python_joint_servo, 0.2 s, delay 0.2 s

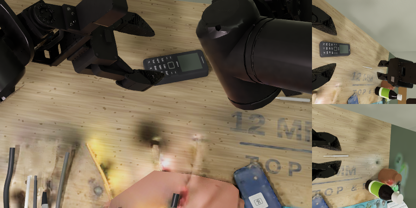R joints -106 -18 136 -80 158 -62 -68, 525 -327 82, -5 -55 -83, -99 10 -1, 26. L joints -65 24 -73 -71 39 25 -37, 575 -90 75, 19 -79 -59, -98 -19 -6, 73. Camera 151 -3 853, 39 -9 -92, -4 -100 9
right.servo_j([-1.857, -0.309, 2.378, -1.397, 2.750, -1.089, -1.187])
right.gripper.move(0.026)
left.servo_j([-1.136, 0.412, -1.266, -1.243, 0.687, 0.432, -0.642])
left.gripper.move(0.073)

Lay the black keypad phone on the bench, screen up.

finish()
